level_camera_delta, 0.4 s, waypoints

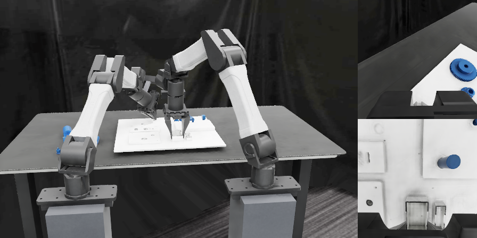R -8 457 1183, -1 99 14, 99 -1 12, 36. L -109 476 1444, 48 60 64, 81 -3 -58, 6. Camera 496, 0 32 95, 100 0 0

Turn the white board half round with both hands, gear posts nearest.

R499500506503501501484 L502489508505501499494
